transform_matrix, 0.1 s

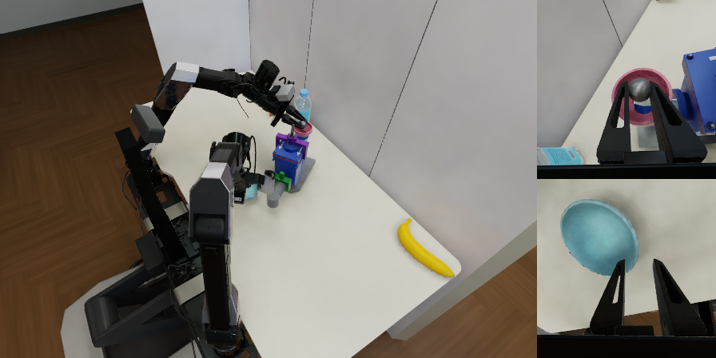R 216 -35 68, 17 19 -97, -61 -75 -26, 29. L 470 22 192, 54 -72 -43, -84 -49 -23, 21. Camera -15 -563 831, 34 54 -77, 85 -53 0
right matrix: 0.773 -0.612 0.167 0.216 -0.634 -0.749 0.195 -0.035 0.006 -0.256 -0.967 0.068; gripper: 0.029
left matrix: 0.040 -0.842 0.538 0.470 -0.488 -0.487 -0.725 0.022 0.872 -0.233 -0.430 0.192; gripper: 0.021

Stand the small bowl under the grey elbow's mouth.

right matrix: 0.773 -0.612 0.167 0.216 -0.634 -0.748 0.195 -0.035 0.006 -0.257 -0.966 0.068; gripper: 0.028
left matrix: 0.039 -0.842 0.539 0.470 -0.488 -0.486 -0.725 0.022 0.872 -0.234 -0.430 0.192; gripper: 0.000
